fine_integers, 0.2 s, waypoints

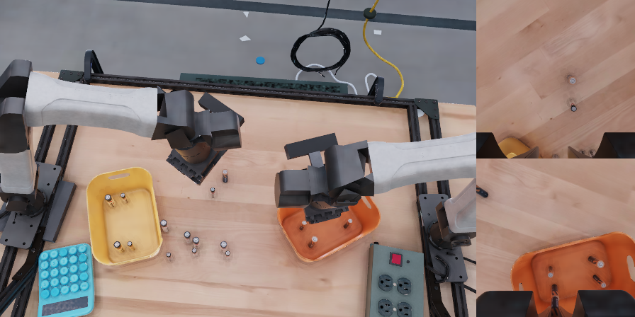R -16 -159 134, 31 7 -95, 32 -95 4, 7. L 56 101 123, 23 -10 -97, -55 -84 -4, 34. Camera -307 -7 967, 44 1 -90, 7 -100 2
-1577,-15859,13407,-30450,-5168,-5018,736,5642,10105,12263,29533,-8875,3860,3446

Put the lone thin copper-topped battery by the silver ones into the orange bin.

-1492,-18594,10863,-30360,-4111,-5231,0,5957,6664,10330,29777,-6666,4851,3420
